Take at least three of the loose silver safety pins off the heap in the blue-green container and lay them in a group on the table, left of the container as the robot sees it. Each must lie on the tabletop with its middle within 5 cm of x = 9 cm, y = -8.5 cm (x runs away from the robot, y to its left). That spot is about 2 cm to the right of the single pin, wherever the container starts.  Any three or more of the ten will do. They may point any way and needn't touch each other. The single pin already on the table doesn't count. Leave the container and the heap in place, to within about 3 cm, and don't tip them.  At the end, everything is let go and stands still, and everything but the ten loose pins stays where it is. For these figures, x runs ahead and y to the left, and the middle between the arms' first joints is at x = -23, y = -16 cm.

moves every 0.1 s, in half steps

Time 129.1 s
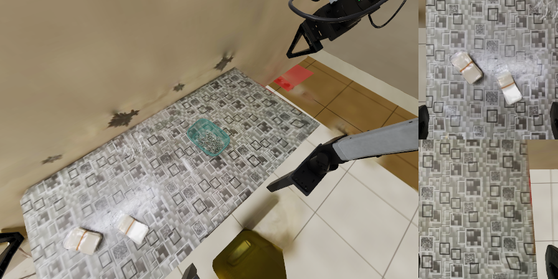C563 R561560353474591533578500562098 L423561237471589535577501564098

R475512486497498498460
R452524474495498494460
R436532465492498491466
R434534468492502491486
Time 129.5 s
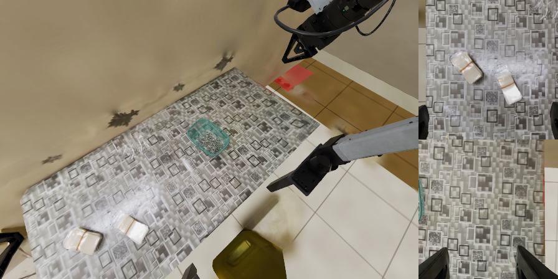C563 R553563348475593528574500567049 L423561237471589535577501564098

R438536473492506491492
R439536474493508490500
R439538474493508490500
R438540473494508491500
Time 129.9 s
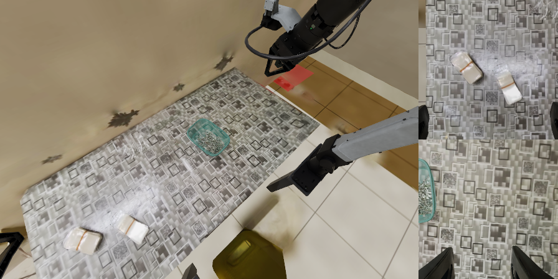C563 R542569342480595523573499568045 L423561237471589535577501564098

R440540473494508491500
R439542472494508491500
R438544473494506491500
R439542474493506492500
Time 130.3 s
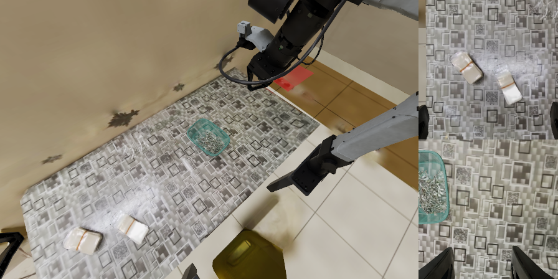C563 R532577336485597518572498569045 L423561237471589535577501564098

R439544474493506492500
R438544473493506492500
R438542473495504494500
R438542473495504494500
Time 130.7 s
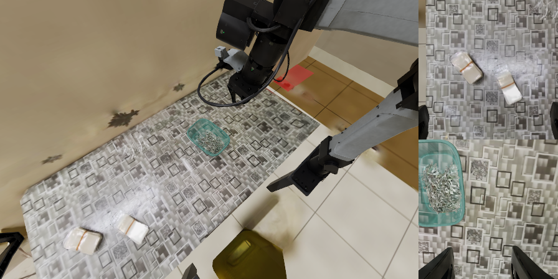C563 R522586330492599513571497570045 L423561237471589535577501564098

R436540475496502495500
R438540476496502495500
R441548476495502494500
R444554475495502494500
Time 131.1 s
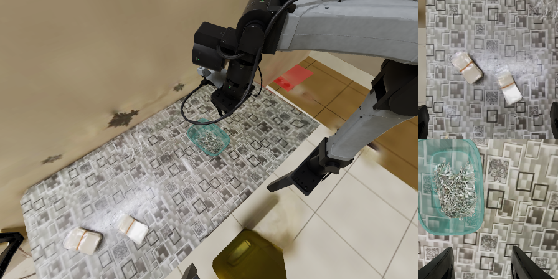C563 R514595326497600510570495571045 L423561237471589535577501564098

R446554475492502494500
R448560476492500494500
R450564477491500496500
R455564476491498496500
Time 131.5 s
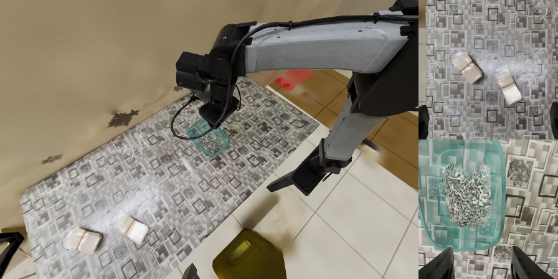C563 R507606322502600506569494572045 L423561237471589535577501564098

R468542483492500497500
R476536485492500497500
R481532488494500498500
R481536488494500498500
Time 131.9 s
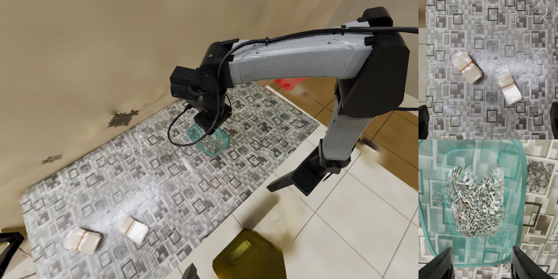C563 R503613321504600503569495572045 L423561237471589535577501564098

R486536489495500496500
R491534488494500495500
R496532489494500495500
R500530490495498494500
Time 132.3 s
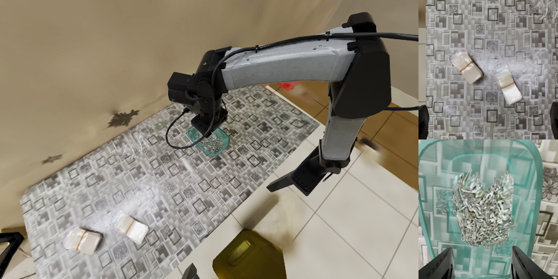C563 R501616321503600502569496573045 L423561237471589535577501564098

R503530490495498494500
R507528490496498492500
R507526490494498491500
R507526490494498491500
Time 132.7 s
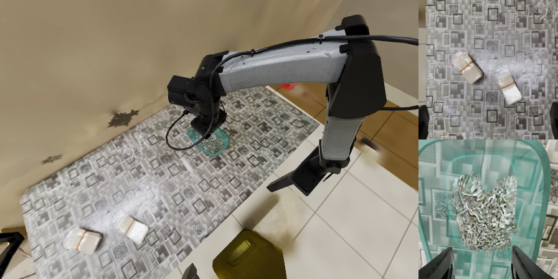C563 R501619320504600501569496573045 L423561237471589535577501564098

R507524490496498492500
R507518490495498494500
R509514492496498495500
R509514492495498494500
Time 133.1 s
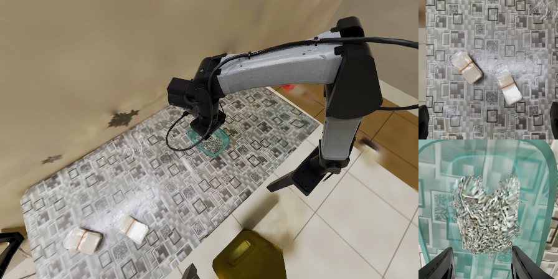C563 R500620320504600501569497573045 L423561237471589535577501564098

R509512492496498492500
R509510492498498493500
R508510493496498495500
R508510493496498495500
R508510493496498495500
R510510493498498493500
R510510493498498493500
R510510493498498493500
R510510493498498493500
R510510493498498493500
R510510493496498492500
R510510493498498493500
R508508493496498495500
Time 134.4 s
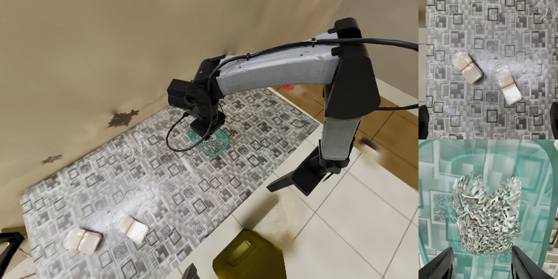C563 R501621320505600500569497573045 L423561237471589534577501564098

R506504495
R506504495
R506504495
R506504495
R506504495
R506504495
R506504495
R505504496
R504500498
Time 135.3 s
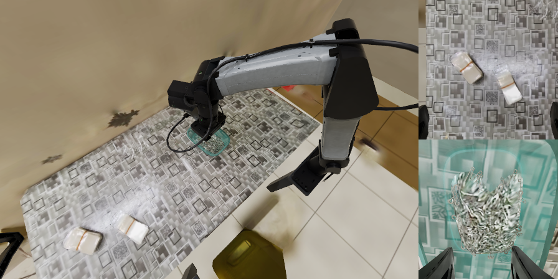C563 R501622320506600499568497573045 L423561237471589534577501564098

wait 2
R498516493
R496530489
R492540487
R490534490
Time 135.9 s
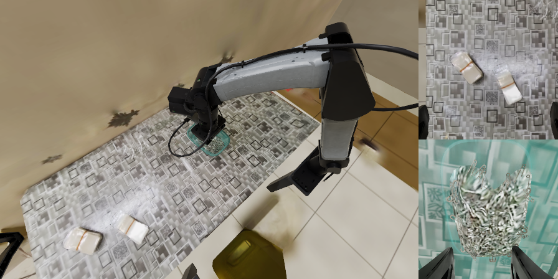C563 R502626318508600498567495574045 L423561237471589534577501564098

R488528496
R489522502504504505500
R492522501502504504500
R492522501502504504500
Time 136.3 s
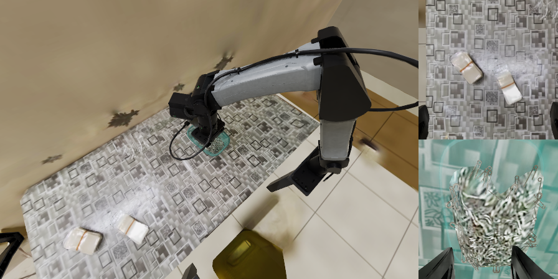C563 R501629317508600498567496575045 L423561237471589534577501564098

R490520503502504504500
R492520504
R492520504
R493514502
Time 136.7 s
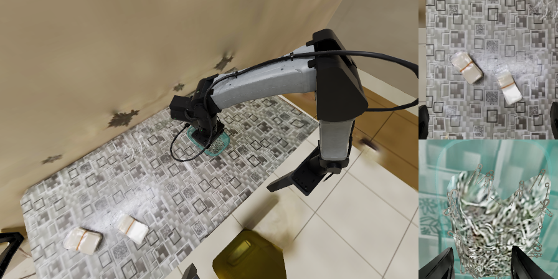C563 R501632317508600499567496574045 L423561237471589534577501564098

R493508502
R493504502
R493502502
R496502502
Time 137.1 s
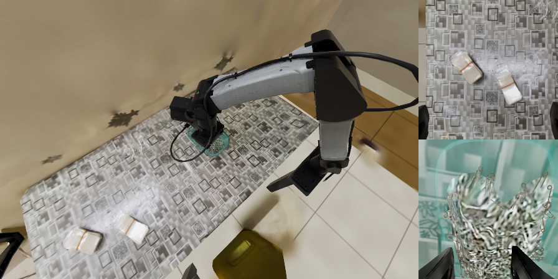C563 R501633317507600499567496574045 L423561237471589534577501564098

R496502502
R496502502
R496502502
R496502502
R496502502
R496502502
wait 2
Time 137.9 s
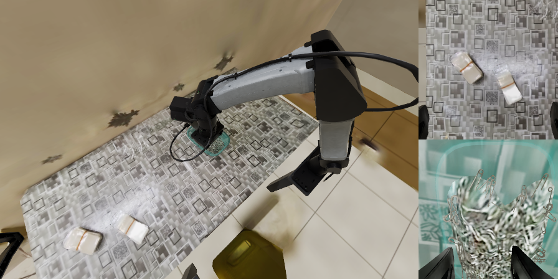C563 R500633317507600499568496573045 L423561237471589534577501564098

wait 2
R500502500
R500504500
R500506500
R500506503
R500508503
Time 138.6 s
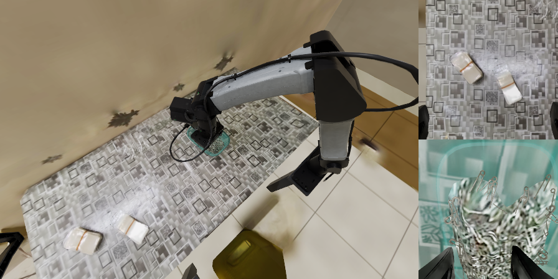C563 R500633317506600499568497573045 L423561237471589534577501564098

R500508503
R500508503
R500508503
R502510501
R503512502
R500500500
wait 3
R497504500
R497506500
R497506500499500502495
R497506500499500502495
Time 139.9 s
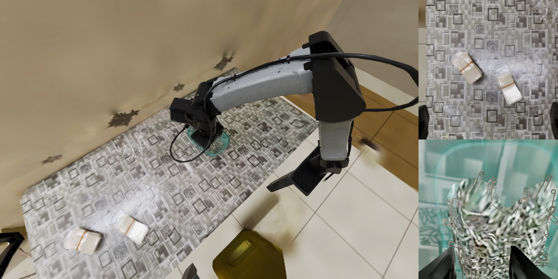C563 R500634317506600500568496573042 L423561237471589534577501564098

R497506500499500502495
R498506499499500502495
R500506500499500502495
R501506498497500500495
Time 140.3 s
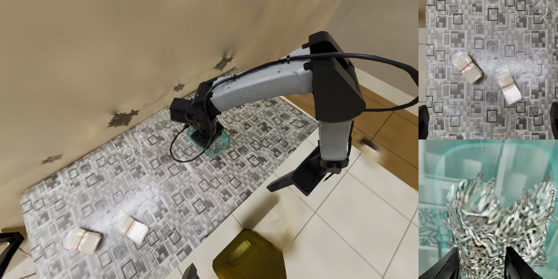C563 R500634318507600500568496573035 L423561237471589534577501564098

R501506498497500500495
R500506497497500500495
R501506498497500500495
R501506498497500500495
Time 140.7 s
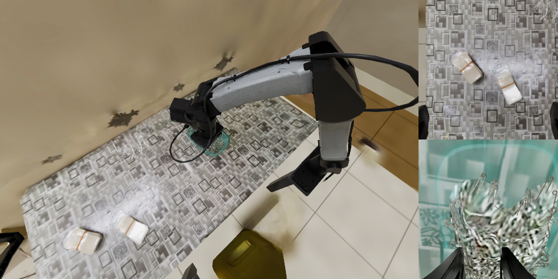C563 R500634317506600500568496573029 L423561237471589534577501564098

R503506500498500499495
R502506501498500499495
R503506502500500500495
R503506502500500500495
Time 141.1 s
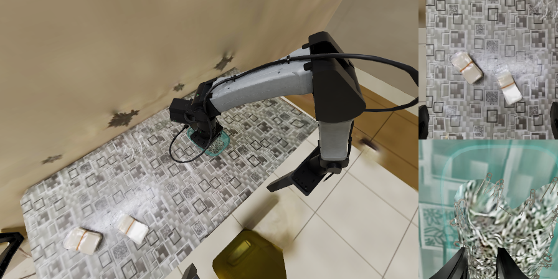C563 R499634317505600499568497574024 L423561237471589534577501564098

R503506502500500500495
R505506504498500499495
R505506504498500499495
R501482506497502500508
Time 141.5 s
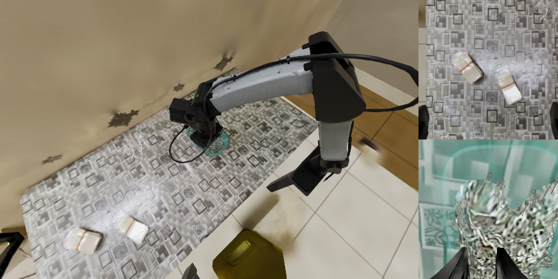C563 R499634317505600499568497574023 L423561237471589534577501564098

R497460508
R492418501
R489382492
R476394472
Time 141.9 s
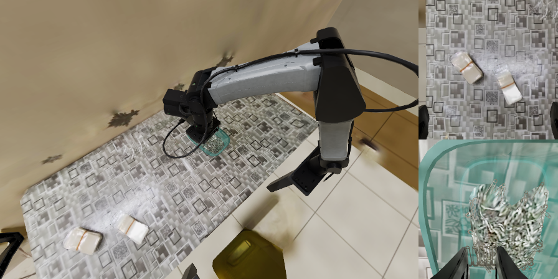C563 R496624317504600500568498573023 L423561237471589534577501564098

R468420453
R469450442495500496500
R466494439493502492500
R468520446494504491500
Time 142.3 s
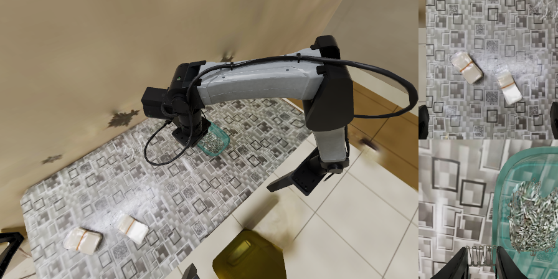C563 R487617309502600499567499574023 L423561237471589534577501564098

R460526450496504492500
R456534452498504496500
R457536458
R465536464
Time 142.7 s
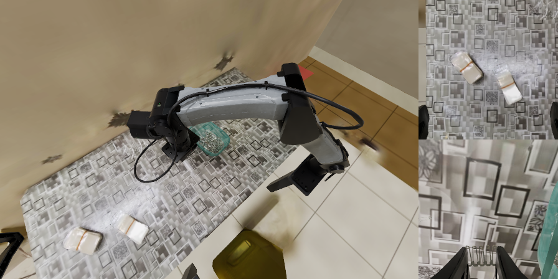C563 R480625301505600499567497574023 L423561237471589534577501564098

R474526478
R480522487
R483516492
R482516491498502506500
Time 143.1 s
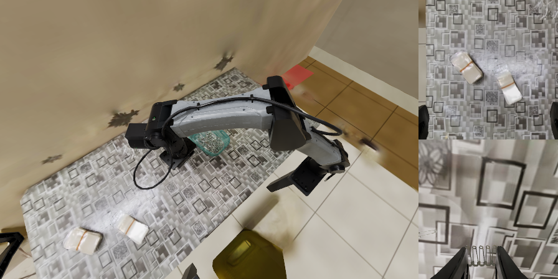C563 R478631298507600499568496573023 L423561237471589534577501564098

R480516493498502506500
R482512491498502506500
R488514493
R489514494
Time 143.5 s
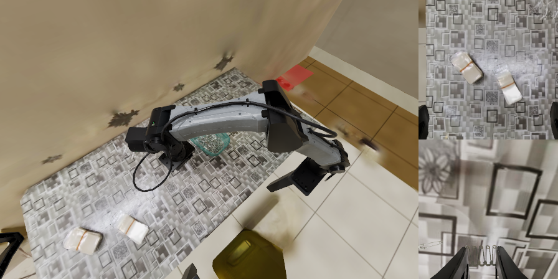C563 R476634297506600499568497573023 L423561237471589534577501564098

R491514496
R494514498
R498514496
R500514497
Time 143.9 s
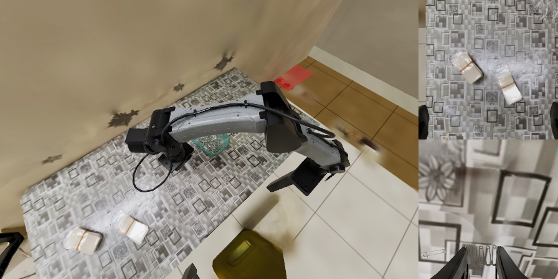C563 R475635297505600499569498573023 L423561237471589534577501564098

R500510497
R500508497
R501506498
R502504497
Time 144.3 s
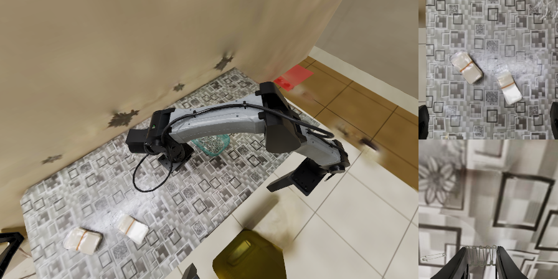C563 R475636297504600499569498573023 L423561237471589534577501564098

R502504497
hold
hold
hold
R501500498498500499514
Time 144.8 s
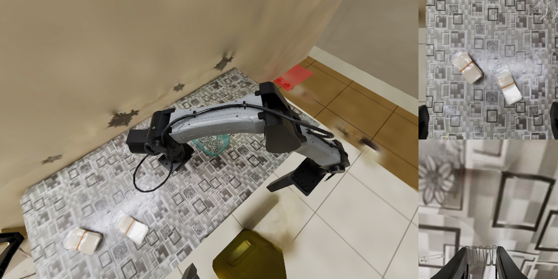C563 R475636297505600499569498573026 L423561237471589534577501564098

R502500497498498499509
R500500497
hold
hold
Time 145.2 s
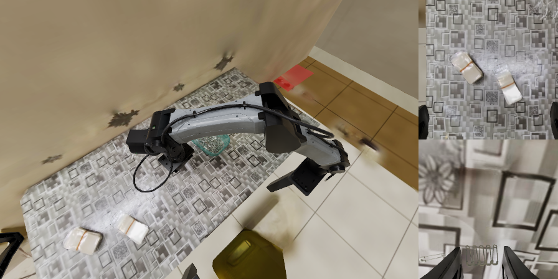C563 R475636297505600499569498573033 L423561237471589534577501564098

hold
hold
R501486498
R501472498
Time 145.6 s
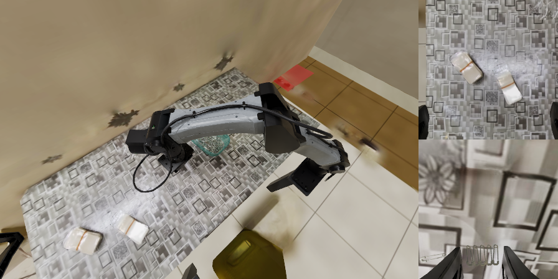C563 R475636297505600498569498573033 L423561237471589534577501564098

R526432499
R548396499
R547404500
R527410500500500507500
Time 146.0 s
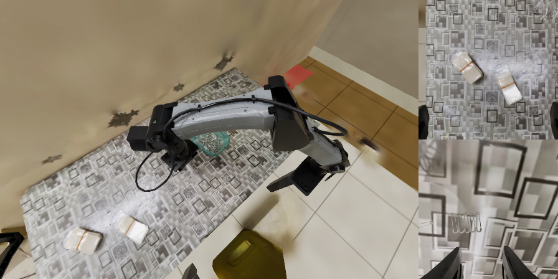C563 R480629297508600498569496573033 L423561237471589534577501564098

R507434500500500510500
R507462500
R510472500
R509472502
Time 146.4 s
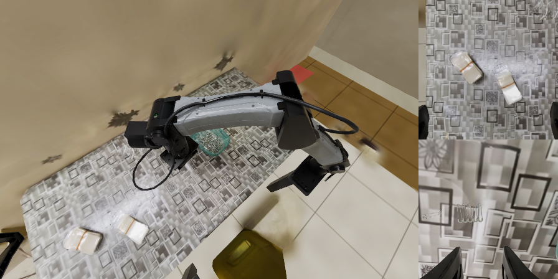C563 R480626297507600498569497573033 L423561237471589534577501564098

R507472500
R504468501
R504468501
R504468501
R504468501
R504468501
R504468501
R504468501
R504468501
R504470501
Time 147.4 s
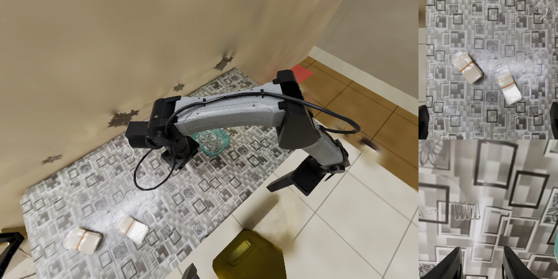C563 R481626297507600498569497573033 L423561237471589534577501564098

R502472501
R499482502
R502494501
hold
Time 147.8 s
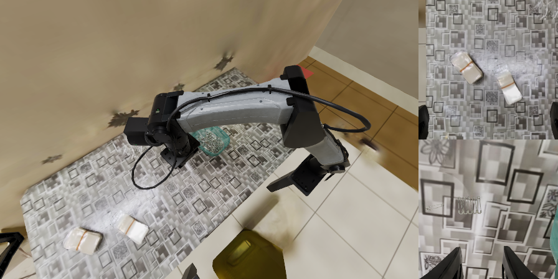C563 R481623297505600498569498573033 L423561237471589534577501564098

hold
hold
hold
hold
hold
R499496502
R497496500
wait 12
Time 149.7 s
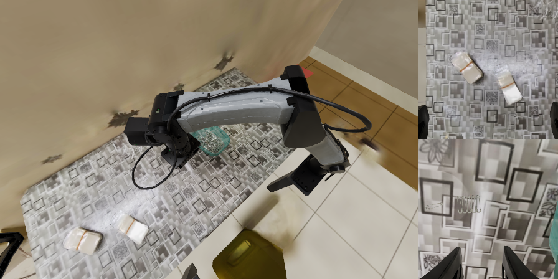C563 R481623297505600498569498573033 L423561237471589534577501564098

hold
hold
hold
hold
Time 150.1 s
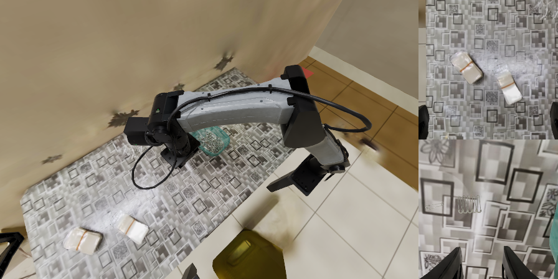C563 R481623297505600498569498573033 L423561237471589534577501564098

done
